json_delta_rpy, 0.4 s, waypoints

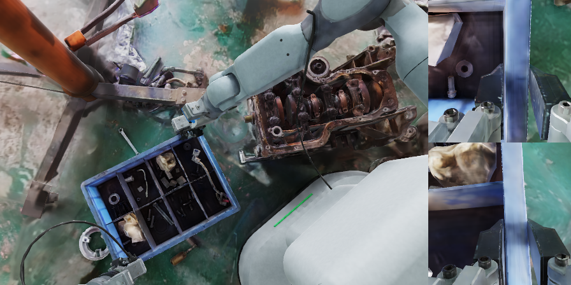R 459 128 164, 12 55 -83, 98 -21 0, 17. L 225 483 163, -3 -20 -98, -98 21 -1, 17. Camera 247 149 1120, 13 -10 -99, -64 -77 0

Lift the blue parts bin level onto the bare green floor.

{"right": {"position": {"x": -1.5, "y": 1.2, "z": -54.9}, "rotation": {"roll": 0.0, "pitch": 0.3, "yaw": 0.2}, "grip": 0.00}, "left": {"position": {"x": -5.3, "y": -2.4, "z": -55.0}, "rotation": {"roll": -0.2, "pitch": 0.7, "yaw": -0.1}, "grip": 0.00}}
